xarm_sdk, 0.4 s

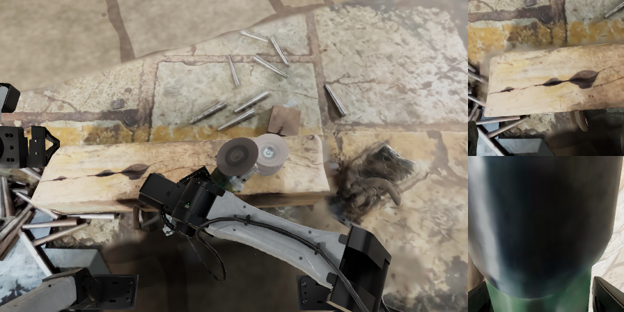R 232 22 280, 46 -6 -89, 78 51 37, 68. L 273 349 454, 47 0 -88, -2 -100 -2, 98. Camera 66 -28 934, 36 -1 -93, 1 -100 2
right.set_servo_cartesian([231.8, 21.9, 279.6, 157.6, 16.3, 117.0])
right.set_gripper_position(590)
left.set_servo_cartesian([273.3, 349.4, 453.5, -179.0, -27.9, -1.8])
left.set_gripper_position(850)

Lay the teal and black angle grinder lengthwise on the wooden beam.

right.set_servo_cartesian([314.6, 66.8, 321.1, 143.8, 3.7, 99.0])
right.set_gripper_position(231)
left.set_servo_cartesian([273.2, 349.3, 453.4, -179.0, -27.9, -1.8])
